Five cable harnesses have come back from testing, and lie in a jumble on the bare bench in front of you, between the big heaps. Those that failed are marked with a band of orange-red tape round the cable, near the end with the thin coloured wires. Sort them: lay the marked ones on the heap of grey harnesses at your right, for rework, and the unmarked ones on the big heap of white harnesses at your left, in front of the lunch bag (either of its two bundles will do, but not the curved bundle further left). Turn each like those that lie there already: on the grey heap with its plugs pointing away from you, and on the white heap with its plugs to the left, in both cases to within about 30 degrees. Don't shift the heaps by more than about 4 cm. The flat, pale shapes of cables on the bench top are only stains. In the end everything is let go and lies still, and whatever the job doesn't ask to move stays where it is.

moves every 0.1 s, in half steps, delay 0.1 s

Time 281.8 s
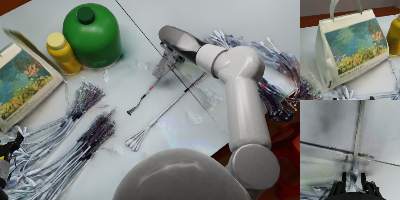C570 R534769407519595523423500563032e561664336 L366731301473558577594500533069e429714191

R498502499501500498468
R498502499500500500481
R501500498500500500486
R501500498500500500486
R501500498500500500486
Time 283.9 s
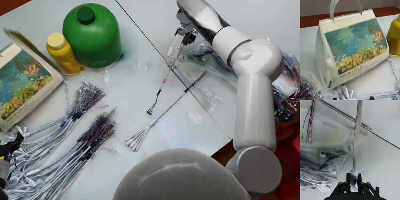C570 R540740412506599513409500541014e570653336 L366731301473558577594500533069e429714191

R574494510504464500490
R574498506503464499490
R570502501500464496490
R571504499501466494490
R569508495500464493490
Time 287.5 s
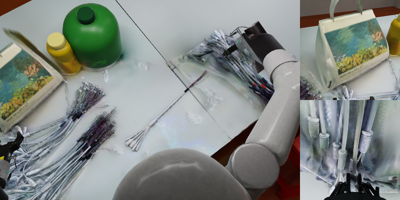C570 R592763412486595526419504441014e599662326 L366731301473558577594500533069e429714191

R501500498500502500518
R500500500500500500515
R496498502
hold
hold
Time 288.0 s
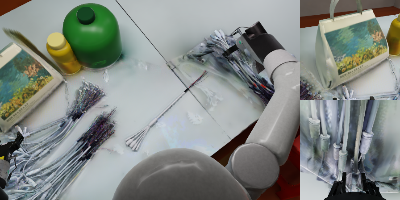C570 R593763412486595526419504441031e600661325 L366731301473558577594500533069e429714191

hold
R501456494
R505412489
R503430499
R494472506504502505500
R497496501
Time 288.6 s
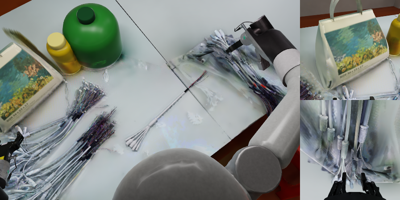C570 R594753410486596526419504441031e606657321 L366731301473558577594500533069e429714191

hold
hold
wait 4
L506500506e501500503
L525502525501506498500e498500511
L556502551501514494500e498500522
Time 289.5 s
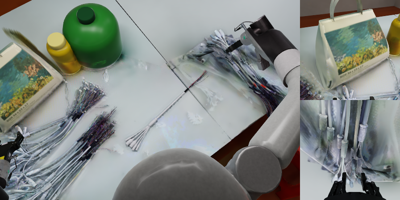C570 R593752410486595527419504442031e606657321 L367731302473558577595500533069e429714191

L586502574504518490500e498502534
L614502594503524488500e497500543
L639502602501528487500e496498552
L659496608503532488500e496496559
L680494604500538488500e497492566
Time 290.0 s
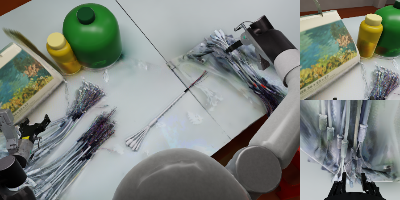C570 R593752410486595527419504442031e606657321 L393732322495559581599491513069e427713201

L695492595498540492500e495488572
L706490581496542495500e496482575
L714498562492544497500e497478578
L712502542489546503500e498472579
L704510520487546506500e498466579
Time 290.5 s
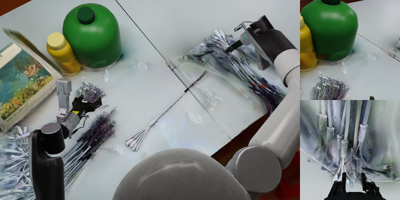C570 R593752410486595527419504442031e606657321 L445732342527563573596484478069e426709218

L689518499486544510500e500462575
L665530480485542517500e502460572
L643538466483538520500e505458569
L616544457484534523500e506456563
L589550451485532524500e506456555
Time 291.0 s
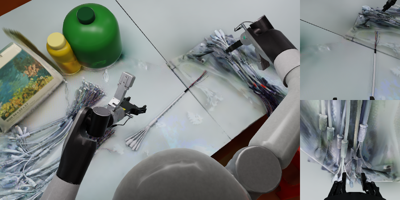C570 R593752410486595527419504442031e606657321 L487741337542577549584489447069e426699235

L563552452485528524500e507458549
L539548456487522525500e508460545
L524542461490518524500e507464537
L513534468492516521500e508470529
L508524476493512515500e506478520
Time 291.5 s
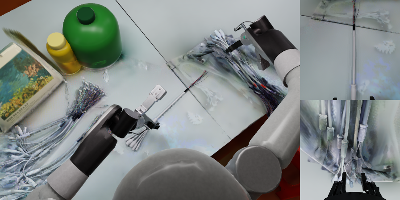C570 R593752410486595527419504442031e606657321 L499754325533589531573497431069e427690245

L506514487496506507500e504488512
L505504496e503494507
L504500500
L505498503
L506498501
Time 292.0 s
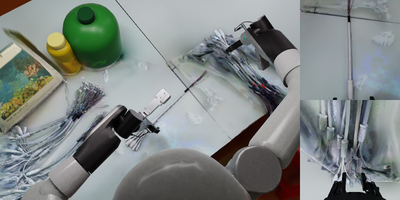C570 R593752410486595527419504442031e606657321 L499757323529592527570499429069e428688248

L506498501
L507498500
L504498500
hold
hold
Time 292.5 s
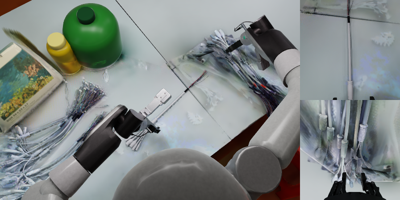C570 R593752410486595527419504442031e606657321 L499756323529592527570499429069e428688248

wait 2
L505528508500502500465
L510556518501502503465
L508556514500500504477
L510542506497500501493e517492518
L507536507e513486517
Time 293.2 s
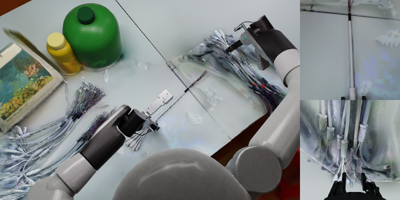C570 R593752410486595527419504442031e606657321 L502765325529592527569499428036e432688250

L497522512
L500514504
L501508503500500500466
L500504500500500500466
L501502498500500500479
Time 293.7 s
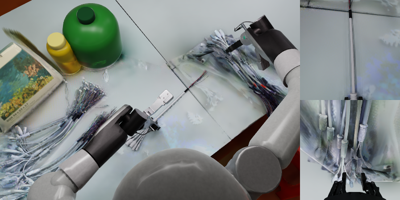C570 R593752410486595527419504442031e606657321 L502769327528592527570500428018e434687253

L501502498500500500486
L501502498500500500486
L499502497500500500486
L480464490502502497490
L461424483506504494490
L428404486508502495490
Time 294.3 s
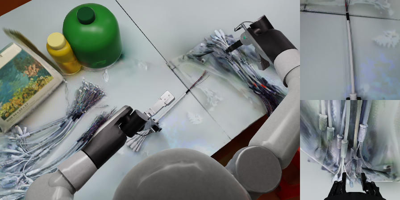C570 R593752410486595527419504442031e606657321 L502765325531591527568499426015e431685252

L425404484508500495490e418428461
L448442493e450446478
L467482503
L487500499
L487500502
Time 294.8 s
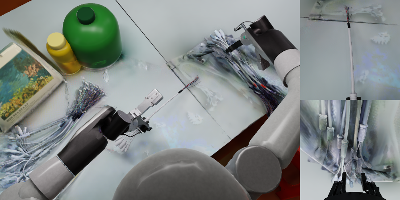C570 R593752410486595527419504442031e606657321 L493750322534589531566500425015e419675246

L486500503
L492500502
L493500500
L496500500
hold
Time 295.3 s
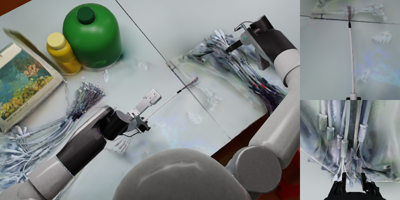C570 R593752410486595527419504442031e606657321 L492750322534589531567500426015e418674245

hold
hold
L472462492501502498490
L443426481505502496490
L418416484507498497490
L417426482e448430444
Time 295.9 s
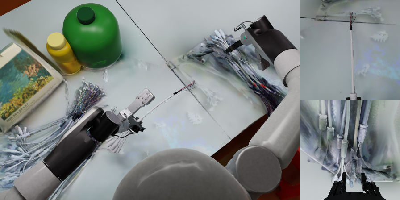C570 R593752410486595527419504442031e606657321 L485741319536588531566500425015e412669240

L420448488e461436452
L424468490502496501490
L430480487
L430488487500494500490
L427492488499492502490
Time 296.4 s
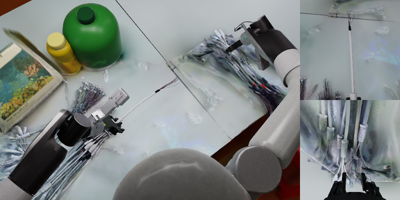C570 R593752410486595527419504442031e606657321 L466731316536587533568500427015e403657228

L428496486497494501490e485474463
L427496488500494500490
L423498488502492501490
L427500485500494500490
L427500485500494500490
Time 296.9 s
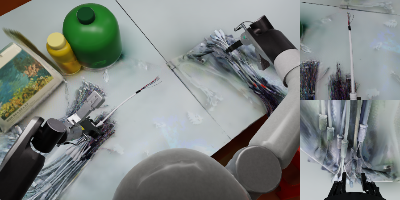C570 R593752410486595527419504442031e606657321 L448730312535587534572499430015e399653218

L424500486500492500490
L427500485501494498490
L428502484501494498490
L426504483501494498490
L426504483501494498490
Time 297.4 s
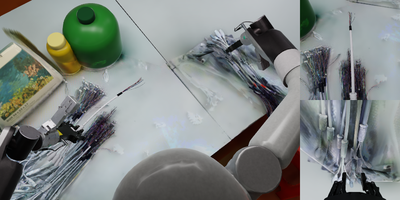C570 R593752410486595527419504442031e606657321 L430730308534587536575498434015e397651209

L426504483500494500490
L426506483500494500490
L428508484502494501490
L429516482
L432522481497498501490
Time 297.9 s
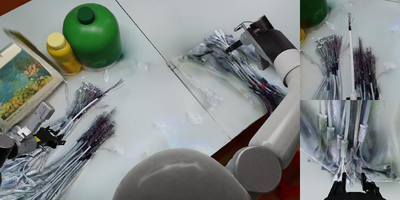C570 R593752410486595527419504442031e606657321 L412731304533586539577499437015e397651203

L433528480
L438534483496498502490
L442542483494500506490
L448546485494502506490
L460550489491506506490
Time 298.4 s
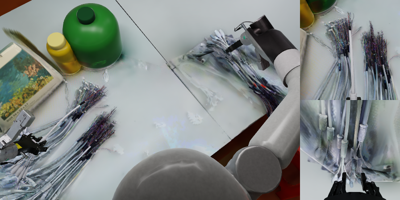C570 R593752410486595527419504442031e606657321 L394739298530588537579500438015e397653203

L464558490490508508490
L468556494491508506490
L486536496493504503490
L493534500493506503490
L493538500492508505490
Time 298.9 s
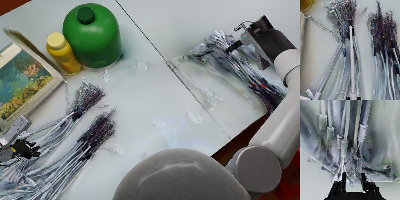C570 R593752410486595527419504442031e606657321 L384749295526591531576500435015e397657210

L496540500492506505490
L497532501495506504490
L499528502495506504490
L502522501496506502490
L503518502496506502490
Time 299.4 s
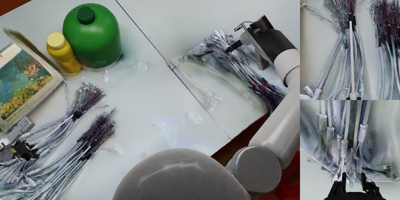C570 R593752410486595527419504442031e606657321 L381757294524594527574500433015e399660215

L503518502494504501490
L509512505
L509514505
L505516503497504501490
L507516504
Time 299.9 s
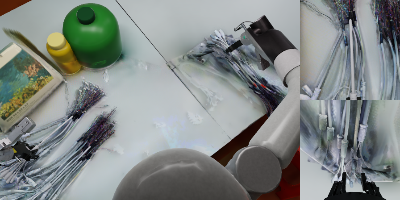C570 R593752410486595527419504442031e606657321 L379759294523594524573500432015e399661217

L509510505
L511506505
L511504505
L511504505
L510504506
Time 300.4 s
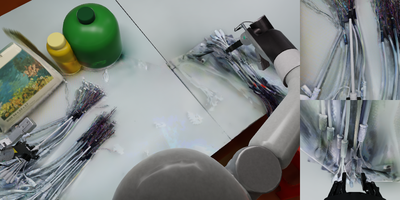C570 R593752410486595527419504442031e606657321 L379761294523595524573499432015e400662218

L508504503
L503502502
hold
hold
hold
L500500500499500502520
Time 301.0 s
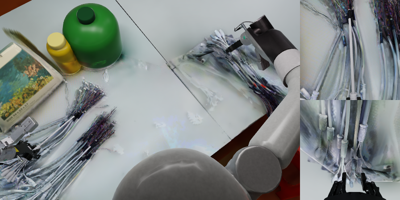C570 R593752410486595527419504442031e606657321 L380761295523595523572499431015e400662219

L500500500499500502520
L501498503502500501516
L499498502502500501505
hold
L497498498
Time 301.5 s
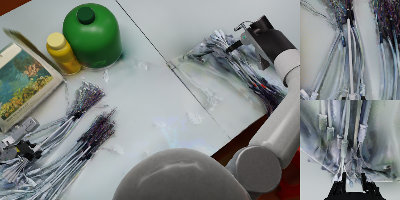C570 R593752410486595527419504442031e606657321 L381761295523595523572499431033e400662219

hold
L493466493
L487432490
L481412488
L484414488
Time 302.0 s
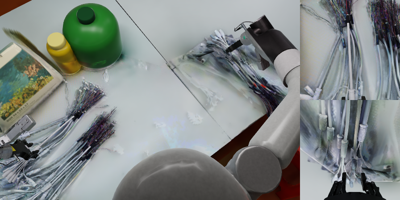C570 R593752410486595527419504442031e606657321 L380753294523595522572499430034e399658216

L488448493
L493484496
L497502493
L497502493
L497502493
L497502493
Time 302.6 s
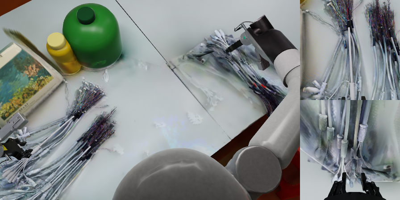C570 R593752410486595527419504442031e606657321 L379744293522595523572500431034e398653213

L498500496
hold
hold
hold
hold
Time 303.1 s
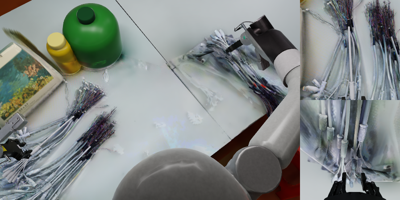C570 R593752410486595527419504442031e606657321 L378744293522595523572500431034e398653212

hold
hold
hold
hold
hold
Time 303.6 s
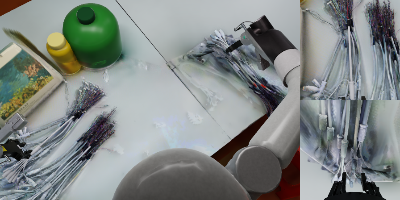C570 R593752410486595527419504442031e606657321 L378744293522595523572500431034e398653212

hold
hold
hold
hold
hold
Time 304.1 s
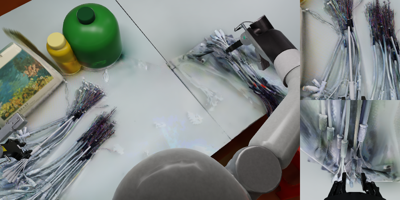C570 R593752410486595527419504442031e606657321 L378744293522595523572500431034e398653212

done
